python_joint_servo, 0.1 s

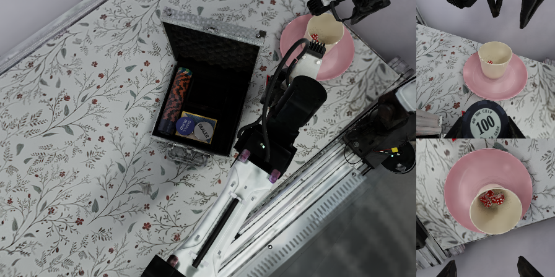R joints -8 85 80 -86 0 -80, 239 -438 191, -1 -1 -100, 95 -32 -1, 58. L joints -75 140 122 -11 -9 -6, 200 -254 173, 38 -80 -47, -90 -43 1, 39. Camera 107 62 767, 18 -14 -97, -65 -76 -1
right.servo_j([-0.139, 1.481, 1.390, -1.500, 0.005, -1.396])
right.gripper.move(0.058)
left.servo_j([-1.303, 2.445, 2.136, -0.194, -0.156, -0.104])
left.gripper.move(0.039)

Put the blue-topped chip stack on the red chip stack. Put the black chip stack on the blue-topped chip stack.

left.servo_j([-1.293, 2.463, 2.114, -0.188, -0.140, -0.095])
left.gripper.move(0.028)
